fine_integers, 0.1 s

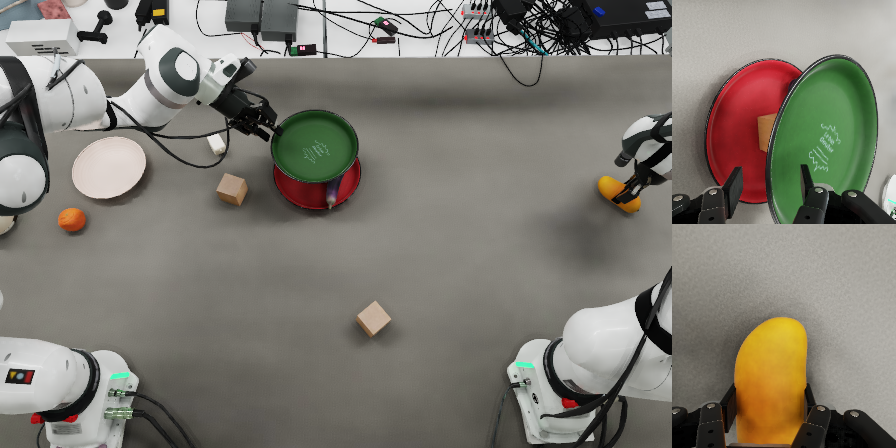R 465 -845 27, 1 0 -100, 72 -70 0, 56. L 586 127 156, -18 -65 -73, -19 -71 68, 52. Camera -55 -1 1053, 39 -3 -92, -3 -100 2
46528,-84516,2750,28906,12213,67,5565,58605,12747,15554,23797,-3097,-1281,5239

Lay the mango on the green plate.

46328,-84152,4350,28907,12206,64,1558,56604,17042,18093,24701,-1313,-498,5565
